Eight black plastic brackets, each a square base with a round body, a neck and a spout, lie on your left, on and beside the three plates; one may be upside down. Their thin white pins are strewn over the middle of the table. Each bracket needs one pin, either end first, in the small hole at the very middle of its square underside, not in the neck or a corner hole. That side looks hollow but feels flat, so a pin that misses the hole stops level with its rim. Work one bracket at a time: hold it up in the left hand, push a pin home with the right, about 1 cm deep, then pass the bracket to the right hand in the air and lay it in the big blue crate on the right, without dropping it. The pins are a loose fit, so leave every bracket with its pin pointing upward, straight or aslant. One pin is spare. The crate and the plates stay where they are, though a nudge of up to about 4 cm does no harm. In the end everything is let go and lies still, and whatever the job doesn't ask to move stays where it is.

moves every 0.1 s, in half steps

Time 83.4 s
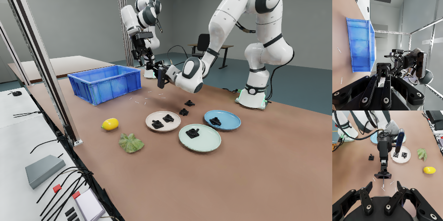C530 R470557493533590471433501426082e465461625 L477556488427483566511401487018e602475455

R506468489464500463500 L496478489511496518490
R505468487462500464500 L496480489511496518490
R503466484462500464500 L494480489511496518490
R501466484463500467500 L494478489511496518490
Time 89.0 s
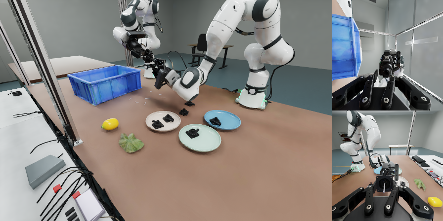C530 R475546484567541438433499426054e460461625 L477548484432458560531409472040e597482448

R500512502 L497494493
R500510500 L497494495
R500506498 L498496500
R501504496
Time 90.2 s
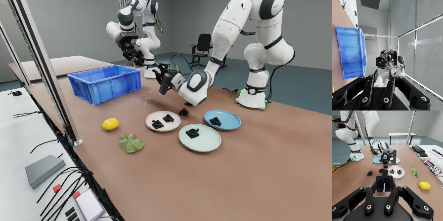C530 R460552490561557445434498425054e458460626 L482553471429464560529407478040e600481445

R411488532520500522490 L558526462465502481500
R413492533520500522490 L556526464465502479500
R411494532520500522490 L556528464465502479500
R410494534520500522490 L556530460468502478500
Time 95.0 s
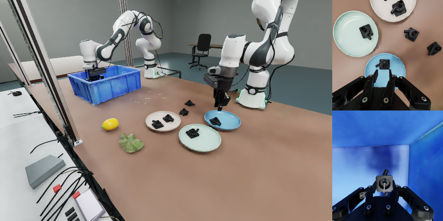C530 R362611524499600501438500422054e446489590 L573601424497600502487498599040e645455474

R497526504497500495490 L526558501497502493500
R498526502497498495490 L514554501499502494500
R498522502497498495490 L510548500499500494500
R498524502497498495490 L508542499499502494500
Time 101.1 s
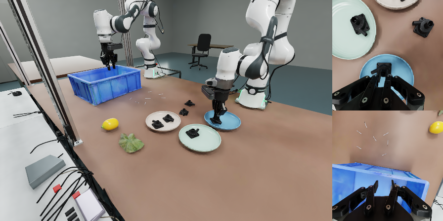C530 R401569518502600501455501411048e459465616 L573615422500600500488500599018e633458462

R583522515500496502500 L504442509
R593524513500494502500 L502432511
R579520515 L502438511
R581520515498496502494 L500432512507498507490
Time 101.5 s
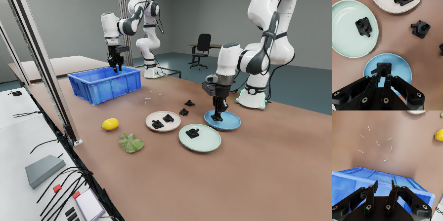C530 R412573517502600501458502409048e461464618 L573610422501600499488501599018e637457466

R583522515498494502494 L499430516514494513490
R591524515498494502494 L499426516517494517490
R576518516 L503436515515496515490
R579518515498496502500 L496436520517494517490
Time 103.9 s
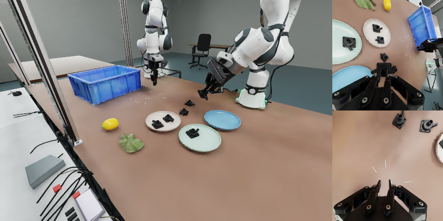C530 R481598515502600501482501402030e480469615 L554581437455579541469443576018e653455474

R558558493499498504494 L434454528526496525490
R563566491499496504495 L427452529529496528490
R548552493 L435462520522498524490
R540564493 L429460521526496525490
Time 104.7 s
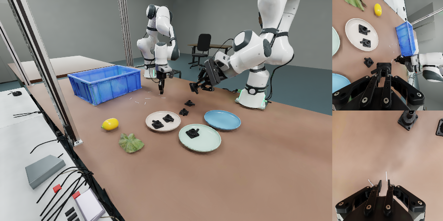C530 R493616514500600501485501401024e489478608 L542574446440559555473421555018e647455470

R503550494 L398450536542492534490
R499540496 L393452537544492535490
R501522496 L390454534544492535490
R503508496 L390456532544492535490
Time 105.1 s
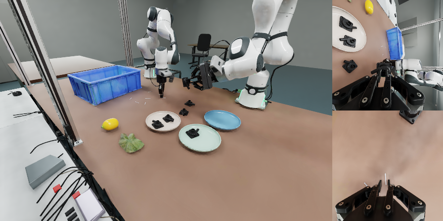C530 R492622514500600501484501401024e491482605 L531570453432538563480408534018e639456465

R505500497 L411462518531494530490
R504498499 L416464515527496527490
R504498501 L420462514525496527490
L422458514525494527490
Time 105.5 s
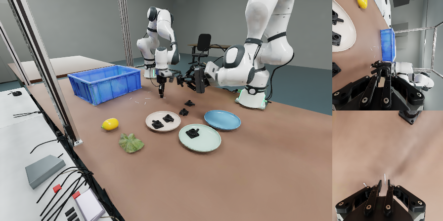C530 R493622513500600501485501401024e491482605 L524568457429523566485403518018e630459461

L431462510520496526490
L437466509516496523490
R499500504 L440466505514496523490
R499500506 L442464504512494523490
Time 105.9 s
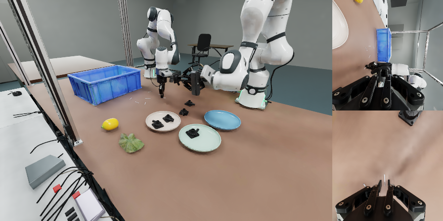C530 R493622513500600500485500401024e491482605 L519567459428514568489401509018e625461458

R497500506 L444464504512494523490
R499498506 L447464502510494522490
R499498504 L453466499508496522490
R502496502 L453466499508496522490
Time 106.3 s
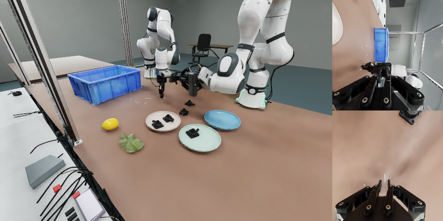C530 R493623513500600500485500401024e491482605 L517566461427509568491400503018e622463457

R502496502 L453466499508494522490
R502496502 L454466496507494520490
R502496502 L460468495503494519490
R502496502 L463468491501494518490
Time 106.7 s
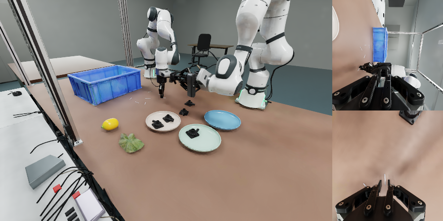C530 R493623513500600500485500401024e491482605 L515566462427506568492400500018e620464456

R502496502 L465466491501494518490
L467466492501494518490
L467466492501494518490
L473474493501496514490
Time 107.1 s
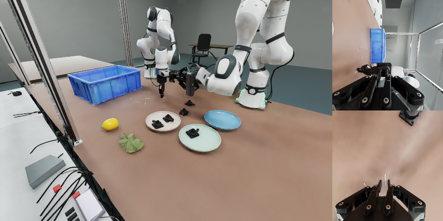C530 R493622513500600500485500401024e491481605 L513564461426503567496400500018e620464456

L481484492501498508490
L491494494
L497498493
L503500496
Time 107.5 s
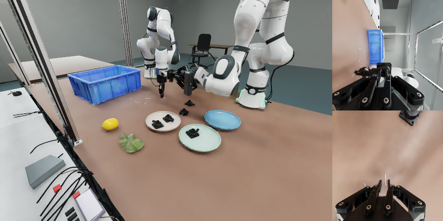C530 R493622513501600500485500401024e491481605 L511562461426500567500400500018e618465455

L504500499
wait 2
L504500503
R496506497 L504500503
R494510497
R496512497
R496514497
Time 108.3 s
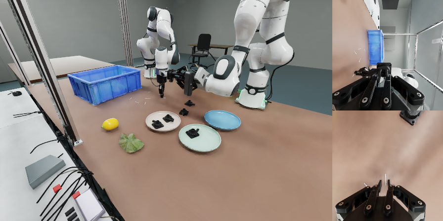C530 R493622514500600501485501401024e491481605 L511562460425500567500400500018e618465455

R497514495
R497514495
R495514493
R495514493
R495514493
R496512491
R497512493
R499510494
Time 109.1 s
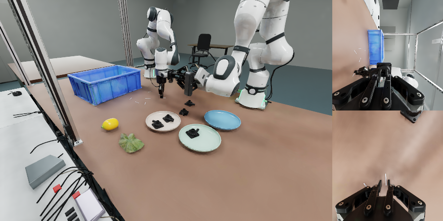C530 R492624514501600501485501401024e490482604 L511562461425500567500400499018e618465455

R501506492
R501504492
R501504494500498500490
R501504496500498500490
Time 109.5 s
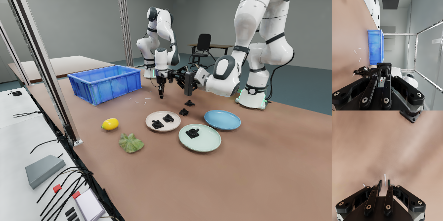C530 R492624513501600500485500401020e491482604 L511562461425500567500400499018e619465455

R500504498500498500490
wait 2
R500504502
hold
R500504502
R500504502
R500504502
R500504502500500500493
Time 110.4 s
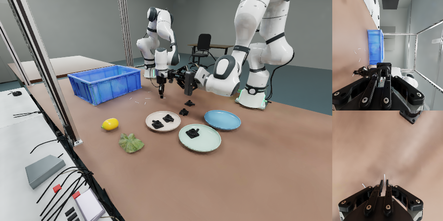C530 R493624513501600500486500401015e491482604 L511562461425500567500400500018e619465455

R500504502500500500493
R500504502500500500493
R499498504
R497498504
R497498504
R497498504
R497498504
R497498504
R497498504
R497498504500500500493
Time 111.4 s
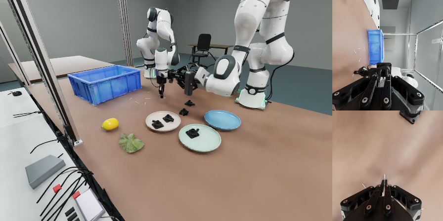C530 R493624513501600500486500401007e491482604 L511562461425500567500400499018e619465455

R497498504500500500493
R497498504500500500493
R499498504
R499498504
R499498504
R499498504
R499498504
R499498504
R499498504
R499498504
R499498504
R499488504
R499480504
R497454504500506500499
R497428504500510500499
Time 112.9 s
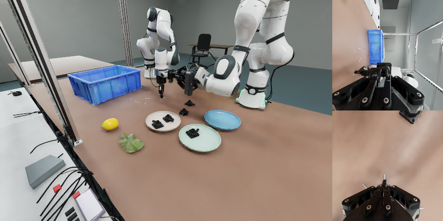C530 R492623513501600499485500401001e490482605 L511562461425500567500400500018e619465455

R494400501502526500499
R493382507504540501499
R496404511504532501499
R488406510504536501499
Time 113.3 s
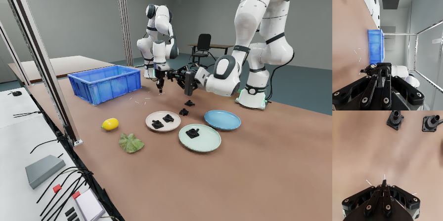C530 R491611511502600498471499404001e488476609 L511562461425500567500400500018e619465455

R480408510504542503499
R482430511506534503499
R474422507504536503499 L493500507
R469416504504542503499 L486500512
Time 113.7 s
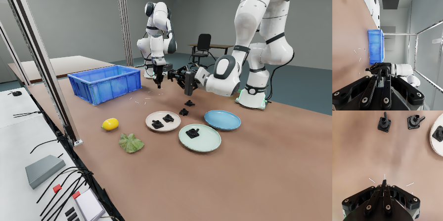C530 R487602510502600498454499411001e485473613 L511562461425500567500400500018e619465455

R473430505504534503499 L486500512
R467422504506538503499 L464500530
R461416501506542503499 L445500545
R469430500506534503499 L446498541
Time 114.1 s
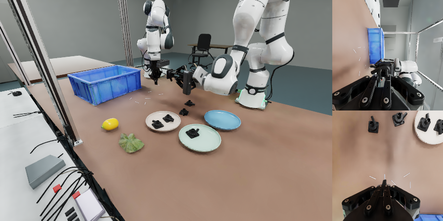C530 R481594510502600499439500421001e482470615 L509562464427501568499400501018e618465456

R470430496504532503499 L430498546
R468432496503532505499 L422500548502494502490
R464432495503534505499 L412502555504492503490
R461428493503536505499 L405504562504494503490
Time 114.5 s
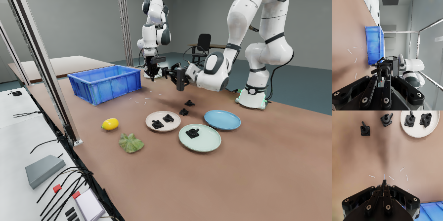C530 R476587509502600498427501431001e480468617 L501561472427501568500400501018e616465459

R457426492504538503499 L403510563504494501490
R457426490504538503499 L401514561504496501490
R451422489503542505499 L399518561504494501490
R446416486505546505499 L397518560506494501490
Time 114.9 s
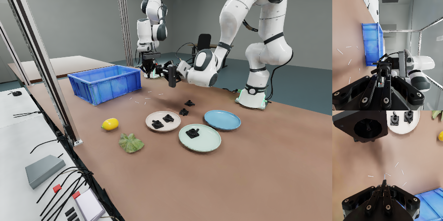C530 R469581507503600498417501444001e478467618 L492560481427502568499400502018e613466462

R457428490505538505499 L414520545506494501490
R460426486505538505499 L424520539506496501490
R462428485503536505499 L434520528506494501490
R462430485503534505499 L439518521506494501490
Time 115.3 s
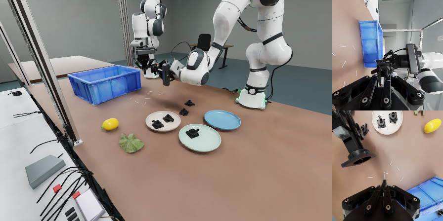C530 R462573504503600498408502462001e476466618 L483560488427502568500400502018e609468463

R467434482503532505499 L446518518506494501490
R473440483505528505499 L454516516506494501490
R481446484505524505499 L459516511506494501490
R485454485505520505499 L464516508506494501490
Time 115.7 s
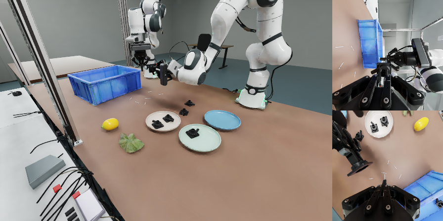C530 R459567502503600498404502473001e475466618 L481560490427502569500400502018e607469463

R493462484505514507499 L466516506506492501490
R497468483505510507499 L469518504506492501490
R501470482505508507499 L471518505504494501490
R504474480505508507499 L473518505504494501490
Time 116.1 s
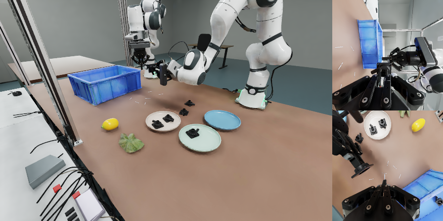C530 R459565501503600498403502475001e475467617 L480560491427501568500400502018e606470463

R506476479505508507499 L473516505504494501490
R505480483503506505499 L475516505504494501490
R505482487503506505499 L483514503
R504484491504506503499 L490508500
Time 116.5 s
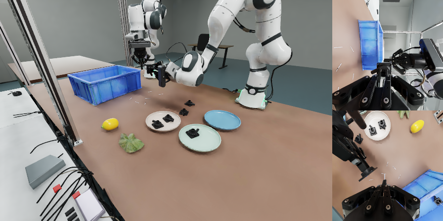C530 R459564500502600498403501475001e476467616 L477562491425500566499400499018e604471463

R504484491504506503499 L496502497
R504482491504506503499 L501496496
R504482491504506503499 L505494497
R503486493504506503499 L506494499
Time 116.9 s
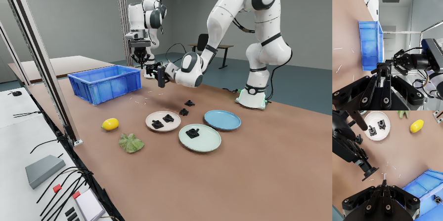C530 R460563499501600499403501477001e476468616 L476563491425500566500400500018e603472463

R501492494 L506494499
R499498496 L506494499
L506494499
L506494499
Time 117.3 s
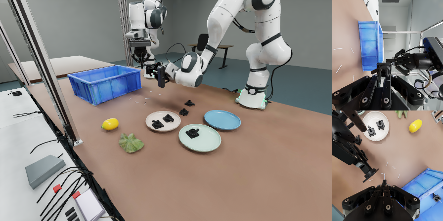C530 R460562498500600500402500478001e477469614 L476563491425500566500400500018e603472463

L506494499
R501498504 L506494499
R501498504 L506496499
R501498504 L506498499
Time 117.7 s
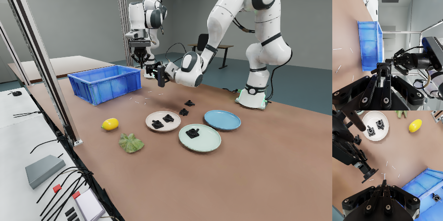C530 R459562498500600500402500478001e477469614 L476562491425500566500400500018e603472463

R501498504 L506500499
R501498504 L506502499
R501498504 L504502499
R501498504
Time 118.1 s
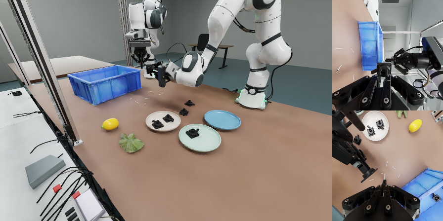C530 R459562498500600500402500478001e477469614 L477562491425500566500400500018e604471463

R501498504
R501498504
R501498504
R501498504
R501498504
R501500504
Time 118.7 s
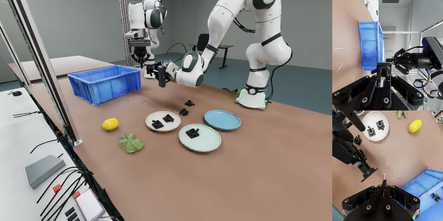C530 R459562498500600500402500479001e477469614 L477562491425500566500400500018e604471463

R501502504
hold
hold
hold
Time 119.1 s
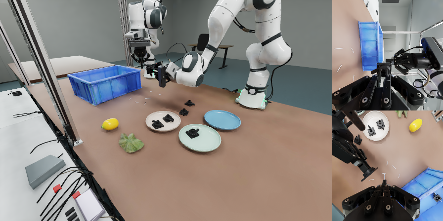C530 R460562499501600500402501479001e477468615 L477562491425500566500400500018e604471463

hold
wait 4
R506500499498498502499
R516502501
R526504503498496502499
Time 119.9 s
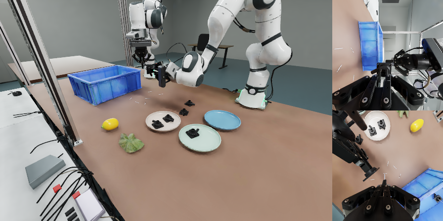C530 R461562499501600500402501478001e477468615 L477562491425500566500400500018e604471463

R530506504498494502499
R530504504
R528504503
R522502502
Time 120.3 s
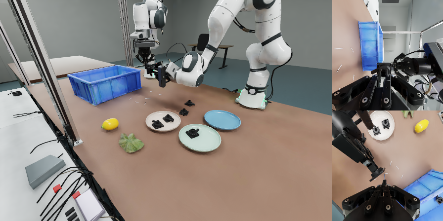C530 R466563500501600500403501475001e478468616 L477562491425500566500400500018e604471463

R518502499
R511500498
R507500497
hold
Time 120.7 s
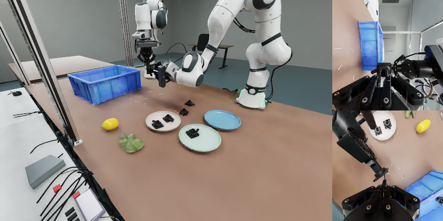C530 R469563501501600500403501475001e479468617 L477562491425500566500400500018e604471463

hold
hold
R499500496
hold
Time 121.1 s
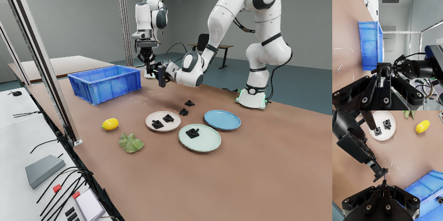C530 R469563500501600500403500475001e478468617 L477562491425500566500400500018e604471463

hold
hold
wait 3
R498502500500488500499
R498502500500476500499
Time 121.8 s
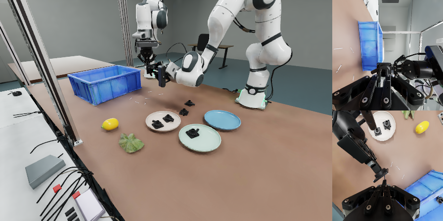C530 R469563500500600499403500474001e478467617 L477562491425500566500400500018e604471463

R498502500500464500499
R498500500500458498499
R496500499500456498499
R498500500500456498499
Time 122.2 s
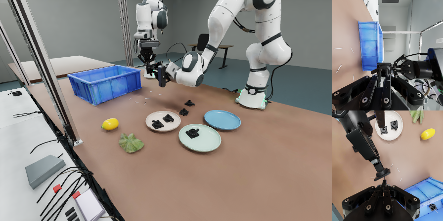C530 R469563500500600499409499459001e478467617 L477562491425500566500400500018e604471463

R500500500500454498499
R500500498500454498499
R500500498500454498499
R500502500500454498499
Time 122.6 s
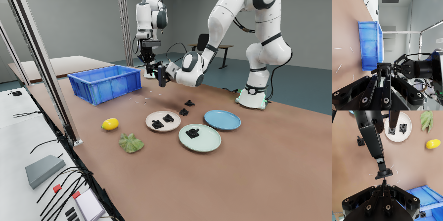C530 R469563500500600499419499441001e477467617 L477562491425500566500400500018e604471463

R499502496500462498499
R499502494501470496499
R498502491503476496499
R496502489503480496499
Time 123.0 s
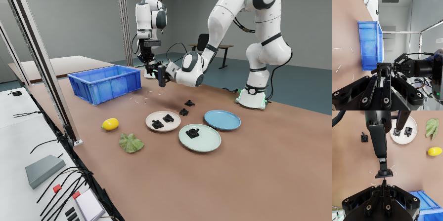C530 R468563499500600498429499429001e476467617 L477562491425500566500400500018e604471463

R496504487502480498499
R497504485502480498499
R499504484502486498499
R501504484502490498499
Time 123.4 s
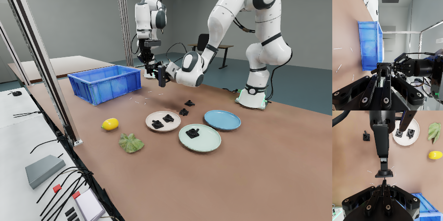C530 R468563499500600498434499425001e475467617 L477562491425500566500400500018e604471463

R505504483502492498499
R507504483502494498499
R510504481502494498499
R512504480502494498499
R512504480502494498499
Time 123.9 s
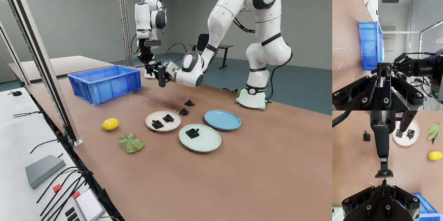C530 R468563499501600498434499425001e475467616 L477562491425500566500400500018e604471463

R512504480502494498499
R512504482504494499499
R509506483504494499499
R508506487
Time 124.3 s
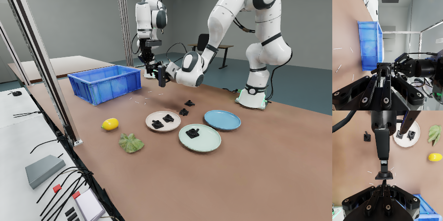C530 R469562497501600499436499423001e476468615 L477562491425500566500400500018e604471463

R504506489
R499504494
L499498504
L499496506
